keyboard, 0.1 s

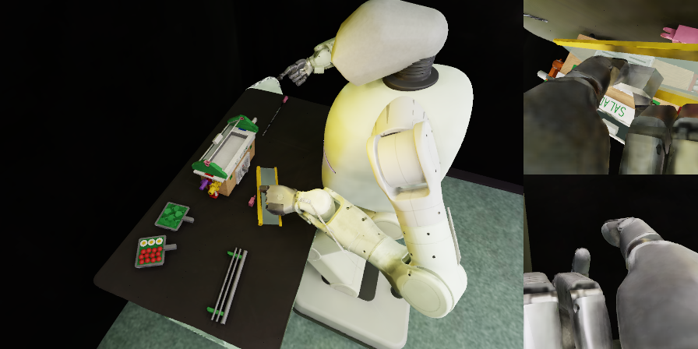R 101 647 1144, -65 -14 -74, 45 -86 -24, 24, tips -31 -80 198, -27 -108 198, -15 -76 100, 4 -80 92, 22 -87 79. L 34 772 581, -19 75 64, -98 -12 -15, 12, tips -30 94 190, -30 113 190, -12 79 98, 5 80 91, 24 86 80. Camera 863, 0 76 65, 100 0 0

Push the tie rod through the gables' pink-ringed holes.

R> z2 L> a9 r16 w13 e3 j1 x12
